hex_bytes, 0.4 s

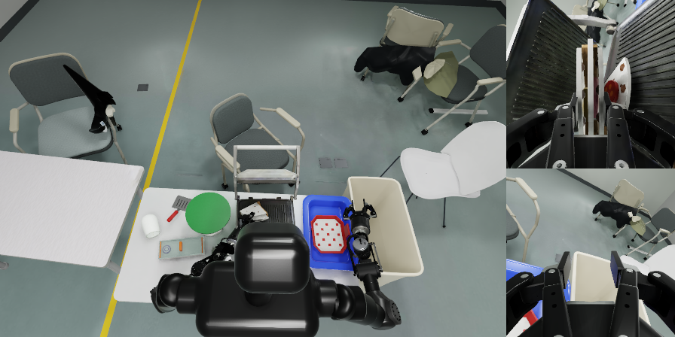R 515 1148 576, 23 27 93, 89 -46 -9, 47. L 29 1189 516, 48 25 84, 21 90 -38, 29. Camera 1423, 2 84 55, 100 -2 0

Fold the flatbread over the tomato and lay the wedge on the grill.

9BF7018868CF8AC66975C92A8519277ED8087D3FFF
